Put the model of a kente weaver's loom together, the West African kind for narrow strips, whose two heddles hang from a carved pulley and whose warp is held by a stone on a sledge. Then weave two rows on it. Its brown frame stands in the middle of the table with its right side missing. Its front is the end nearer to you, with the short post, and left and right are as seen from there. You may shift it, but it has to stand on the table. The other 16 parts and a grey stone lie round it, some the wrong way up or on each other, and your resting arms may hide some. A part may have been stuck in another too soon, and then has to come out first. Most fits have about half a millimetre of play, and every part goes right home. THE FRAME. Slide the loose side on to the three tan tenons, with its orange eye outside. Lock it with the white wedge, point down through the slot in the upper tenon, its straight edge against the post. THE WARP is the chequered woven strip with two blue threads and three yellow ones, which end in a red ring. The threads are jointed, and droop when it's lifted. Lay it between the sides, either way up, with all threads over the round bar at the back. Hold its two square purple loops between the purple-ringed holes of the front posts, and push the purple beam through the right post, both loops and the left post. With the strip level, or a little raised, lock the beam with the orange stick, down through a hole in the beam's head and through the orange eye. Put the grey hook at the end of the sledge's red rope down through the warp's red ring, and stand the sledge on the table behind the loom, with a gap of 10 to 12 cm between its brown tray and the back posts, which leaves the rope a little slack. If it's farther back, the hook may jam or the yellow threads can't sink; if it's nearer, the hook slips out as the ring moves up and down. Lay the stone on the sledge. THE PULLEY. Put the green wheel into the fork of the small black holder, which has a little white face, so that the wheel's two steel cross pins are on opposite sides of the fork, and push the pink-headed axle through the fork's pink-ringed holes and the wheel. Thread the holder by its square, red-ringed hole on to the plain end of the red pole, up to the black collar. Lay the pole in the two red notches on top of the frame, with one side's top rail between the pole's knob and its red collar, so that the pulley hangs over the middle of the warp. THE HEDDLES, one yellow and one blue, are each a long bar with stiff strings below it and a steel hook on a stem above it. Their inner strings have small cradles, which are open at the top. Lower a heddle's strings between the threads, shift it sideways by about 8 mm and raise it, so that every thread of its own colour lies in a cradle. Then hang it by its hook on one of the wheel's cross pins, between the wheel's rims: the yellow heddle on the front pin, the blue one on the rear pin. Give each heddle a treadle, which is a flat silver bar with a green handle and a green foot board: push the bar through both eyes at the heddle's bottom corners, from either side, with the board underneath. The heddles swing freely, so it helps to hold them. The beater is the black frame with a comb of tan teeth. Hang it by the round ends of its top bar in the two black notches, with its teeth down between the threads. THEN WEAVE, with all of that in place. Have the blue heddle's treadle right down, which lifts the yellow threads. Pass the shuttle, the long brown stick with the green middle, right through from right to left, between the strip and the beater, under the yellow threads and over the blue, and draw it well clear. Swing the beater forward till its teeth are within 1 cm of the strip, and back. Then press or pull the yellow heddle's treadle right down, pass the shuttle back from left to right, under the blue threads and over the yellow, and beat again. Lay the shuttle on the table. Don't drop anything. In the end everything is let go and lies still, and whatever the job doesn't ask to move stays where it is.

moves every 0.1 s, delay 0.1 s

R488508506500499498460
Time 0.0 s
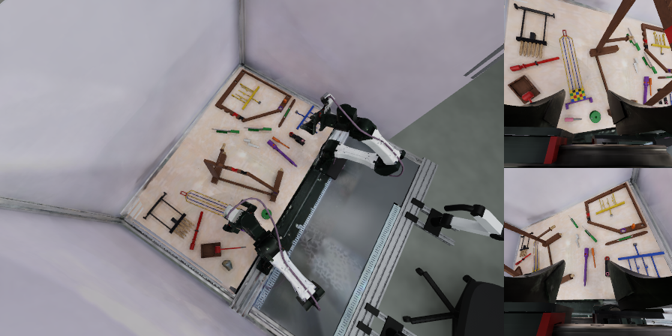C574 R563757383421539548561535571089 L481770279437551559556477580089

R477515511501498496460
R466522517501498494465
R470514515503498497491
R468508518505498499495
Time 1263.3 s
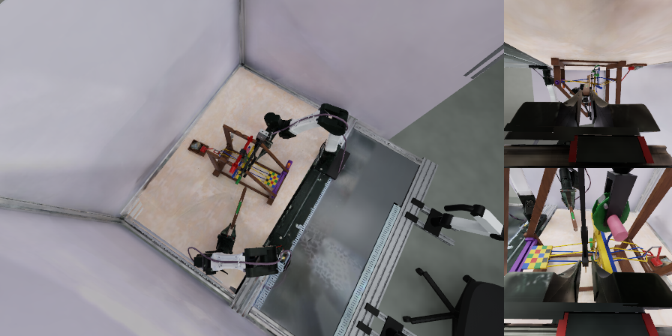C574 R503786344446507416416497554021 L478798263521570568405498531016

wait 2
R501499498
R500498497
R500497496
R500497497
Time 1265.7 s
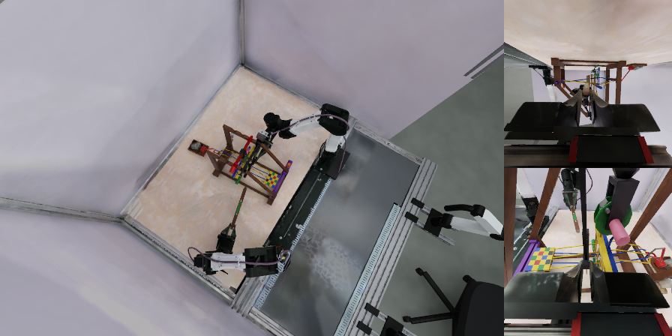C574 R503785343447507416415499553012 L478798263521570568405498531016

R498497501
R498497502500500502490
R498497502499499503490
R498497503499499503490
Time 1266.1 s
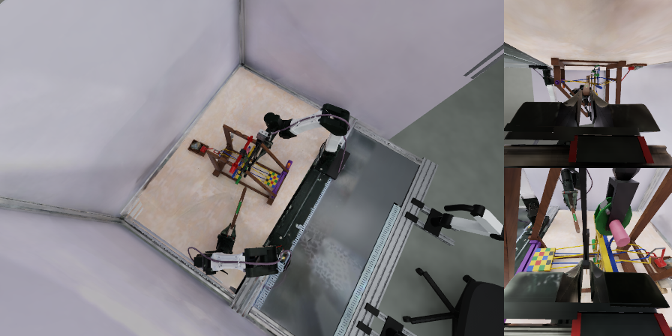C574 R504785343447508416415499553012 L478798263521570568405498531016

R499497503498498504490
R500499503498497504490
R500500504497496504490
R501503504497496503490
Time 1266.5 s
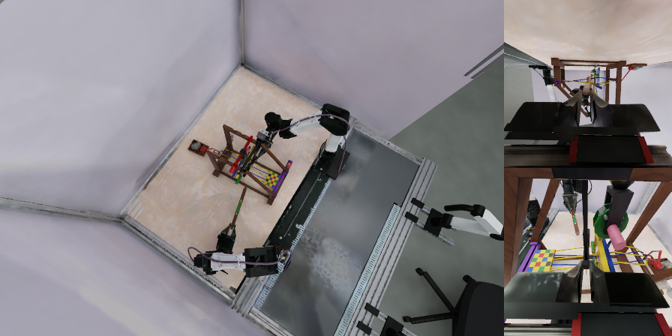C574 R503783343447506416415498553012 L478798263521570568405498531016

R502505504497496502490
R502505504497496503490
R503505504497496503490
R503507504497496502490
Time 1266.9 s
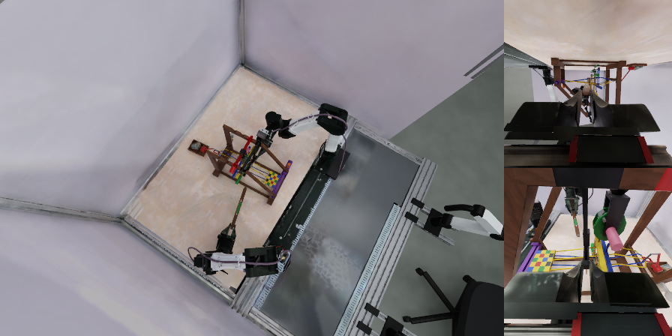C574 R503782344449502414414497551012 L478798263521570568405498531016

R503507504498497501490
R503508504
R503508503
R503509503
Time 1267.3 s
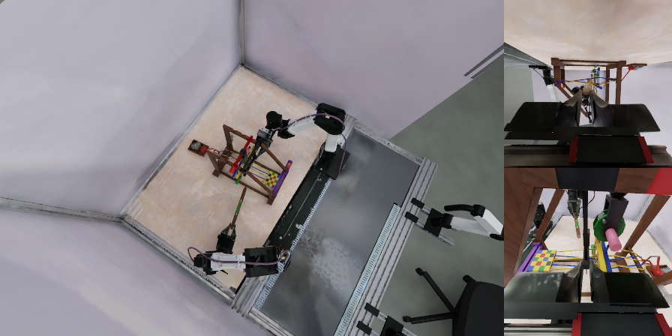C574 R503781344450500413413496550012 L478798263521570568405498531016

R503510503
R503510503
R503511503
R503511503
R503511503
R503511503
R503511503
R502510503
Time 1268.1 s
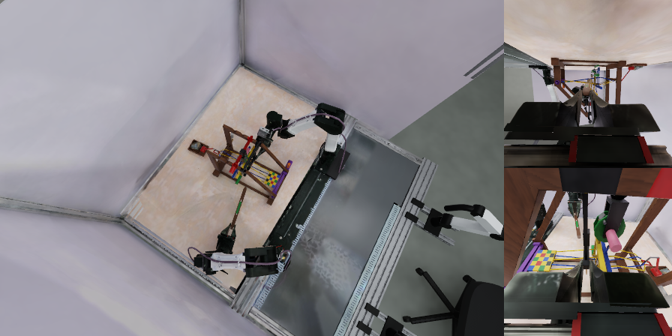C574 R503781344451500413413495549012 L478798263521570568405498531016

R502509502
R501505501
R501503501
R501503501
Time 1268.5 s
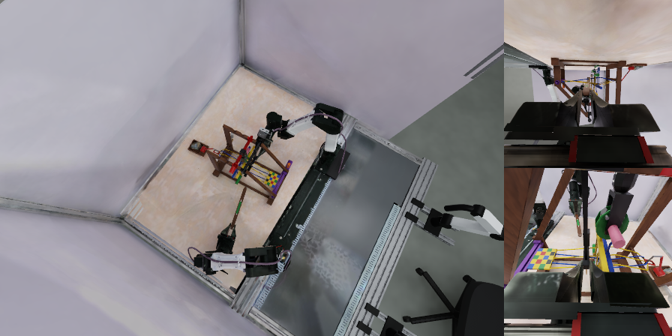C574 R504783344452499412412496548012 L478798263521570568405498531016

R501503501
R501503501
R501503501
R501503501
R500502501
R500501501
R499501502
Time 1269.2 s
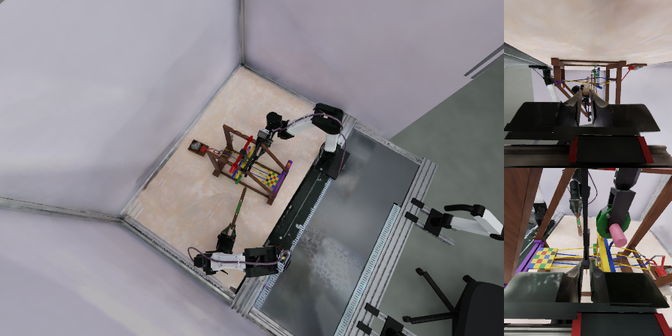C574 R504783344452500412412497548012 L478798263521570568405498531016

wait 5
R500501501
R500501501499500499490
R500502502
R500503502498500498490
R501501501
R501500501
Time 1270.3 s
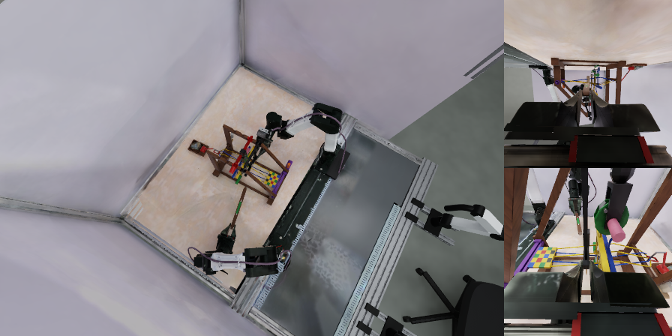C574 R504785345452499412412499548012 L478798263521570568405498531016

hold
hold
hold
hold
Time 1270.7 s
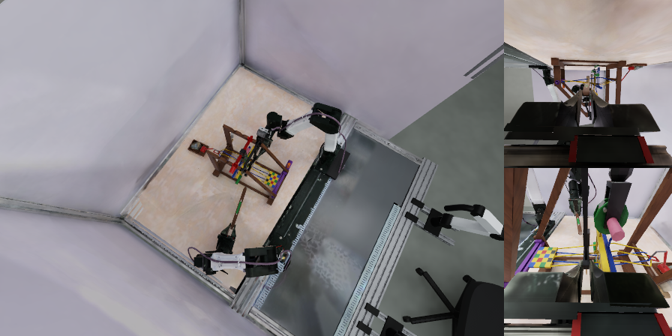C574 R504785345452499412412500548012 L478798263521570568405498531016

hold
hold
R500502499
R500504499
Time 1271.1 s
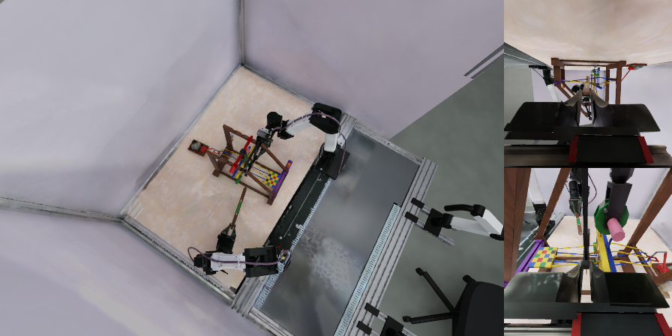C574 R504784345452499412412500548012 L478798263521570568405498531016

R499506499
R499507499
R499506499
R499505499
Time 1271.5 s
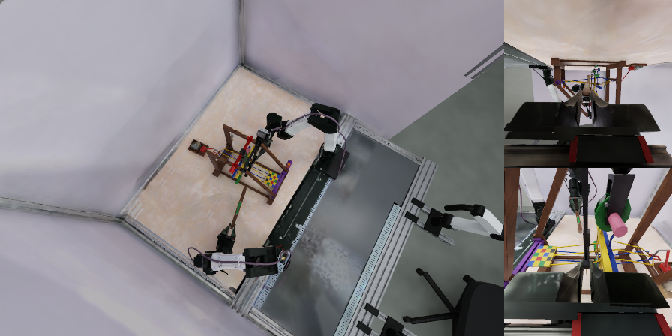C574 R504786345452499412412500548012 L478798263521570568405498531016

R499504499
R500503499
R500503499
R500503499
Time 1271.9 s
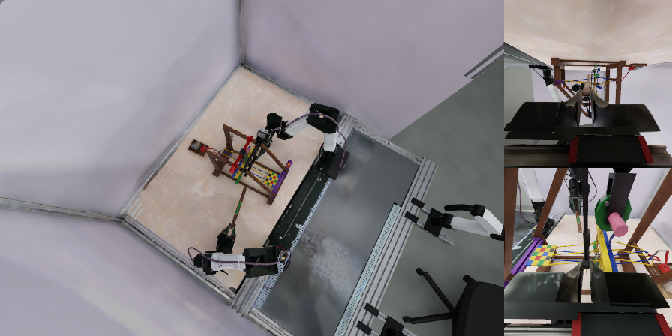C574 R504787345452499412412499548012 L478798263521570568405498531016

R500503499
R500503499
R500503499
R500503499
R500503499
R500503499
R500503499
R500503499
R500503500
R500503500
R500503501
R500502500
R500502500
R504504498498500495490
R509506496496500492490
R514505493494500488490
R518503491493500485490
R522501489491500482490
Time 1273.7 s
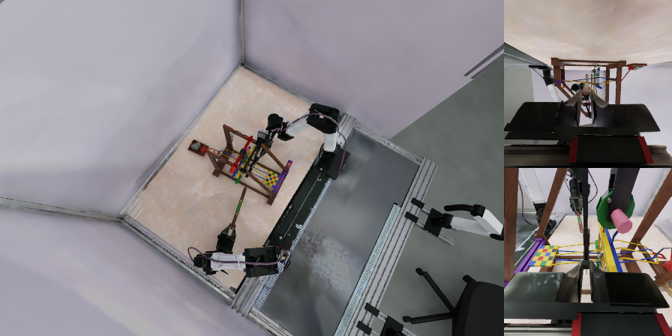C574 R505787344452498412412504548012 L478798263521570568405498531016

R524500489490500481490
R518501492492500484490
R516500493493500486490
R515500493494500486490
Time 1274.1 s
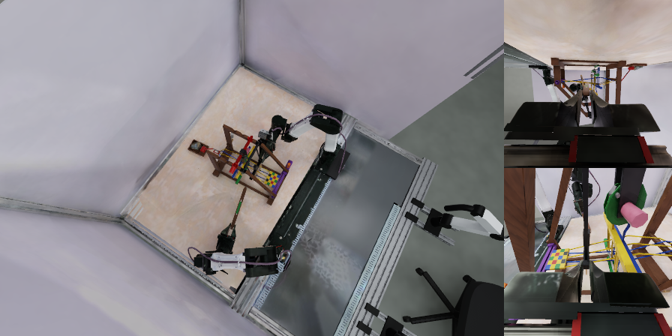C574 R510787341452498412414518547012 L478798263521570568405498531016

R516499492493500486490
R513500494495500488490
R512500495495500489490
R511500495495500489490
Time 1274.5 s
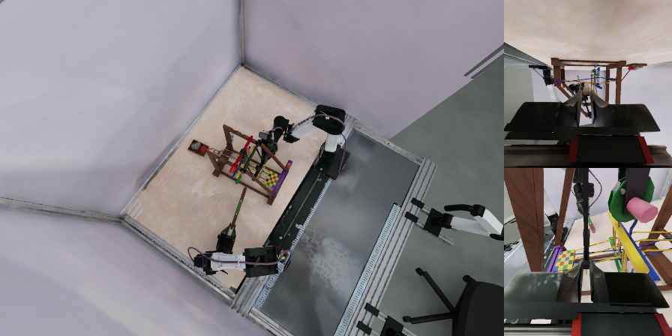C574 R513786340452498413416527546012 L478798263521570568405498531016

R512500495495500488490
R511500495496500490490
R510500496496500490490
R510500496496500490490
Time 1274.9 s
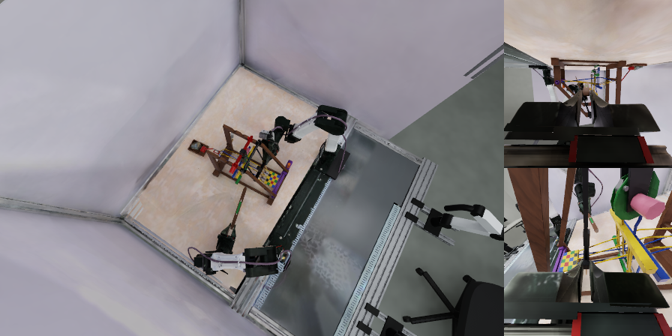C574 R515785339451499413417532546012 L478798263521570568405498531016

R509500496496500491490
R507501497497500492490
R506501498497500493490
R505502498498500494490
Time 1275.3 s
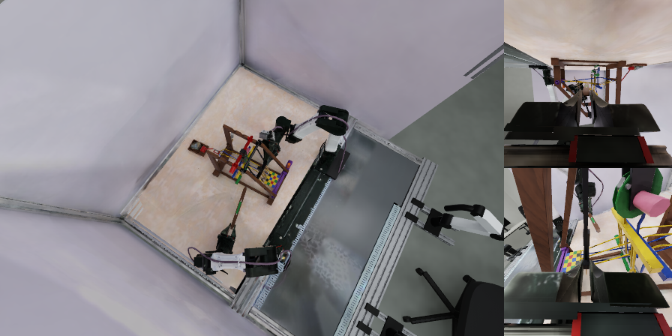C574 R516785338451499413418535545012 L478798263521570568405498531016

R505502498498500494490
R505502498498500494490
R505502498498500494490
R505502498498500494490
R507501497497500493490
R508500496497500492490
R509499496496500491490
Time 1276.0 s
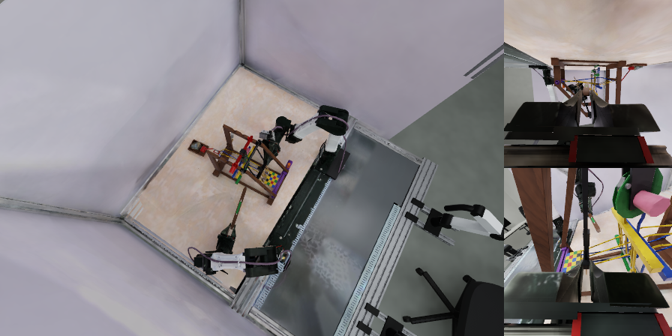C574 R516785338451499413418536545012 L478798263521570568405498531016

R509499496496500491490
R508500497497500492490
R507500497497500493490
R506501498498500494490
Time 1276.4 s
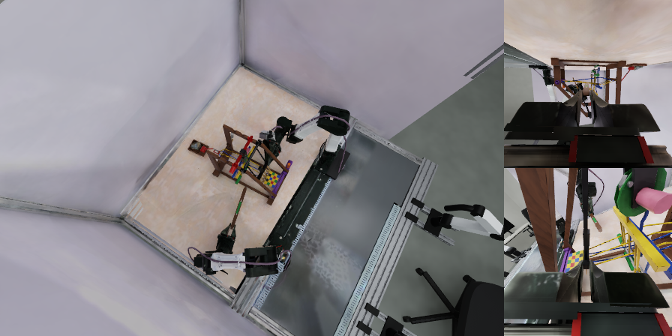C574 R517784337451499413420540544012 L478798263521570568405498531016

R505501498498500494490
R505501498498500495490
R505501498498500495490
R505501498498500495490
R505501498498500495490
R499504501501500499490
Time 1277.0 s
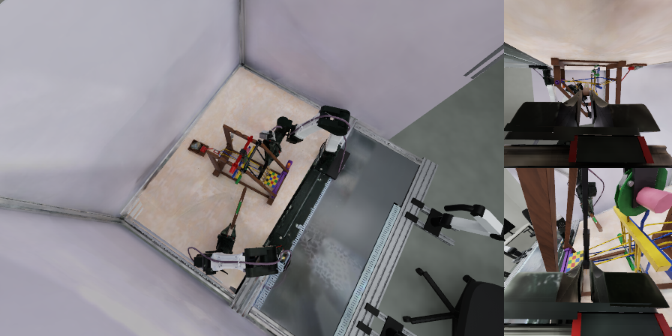C574 R518784337451499413420540544012 L478798263521570568405498531016

R494506504503500503490
R487508508506500508490
R481510511508500513490
R477510512510499516490
R478509511509499515490
